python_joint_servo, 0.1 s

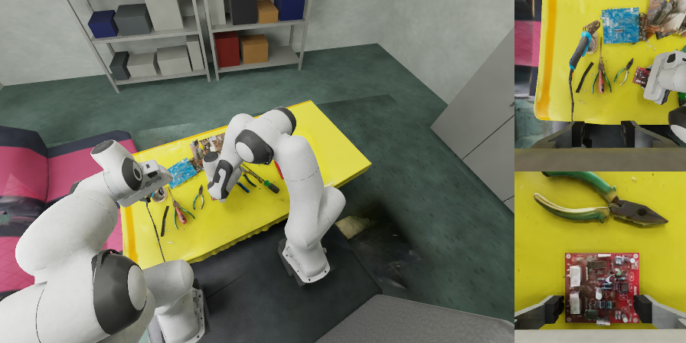R joints 21 31 7 -133 -13 163 0, 436 -32 19, -1 0 -100, 99 -11 -1, 78. L joints -4 -29 0 -155 -11 120 38, 344 230 291, -10 -16 -98, 16 -98 14, 42. Camera -220 34 1056, 54 -23 -81, -40 -92 0
right.servo_j([0.358, 0.547, 0.125, -2.324, -0.222, 2.852, -0.002])
right.gripper.move(0.078)
left.servo_j([-0.071, -0.511, 0.002, -2.707, -0.194, 2.100, 0.667])
left.gripper.move(0.042)

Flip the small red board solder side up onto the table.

right.servo_j([0.363, 0.553, 0.120, -2.324, -0.223, 2.866, 0.007])
